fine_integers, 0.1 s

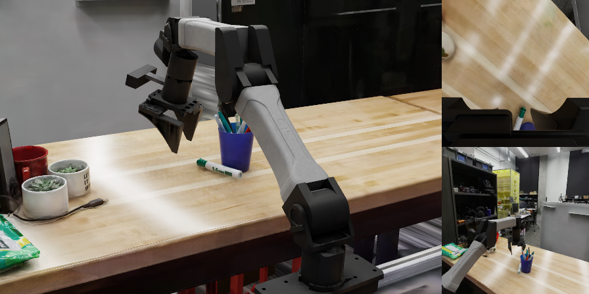R 513 -29 65, 25 13 -96, 62 -78 6, 74. Camera -572 520 490, 81 -48 -34, -51 -86 2
51316,-2882,6451,-28971,-10229,-4311,7392

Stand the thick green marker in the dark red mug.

51426,-2857,6624,-28972,-10233,-4492,7392
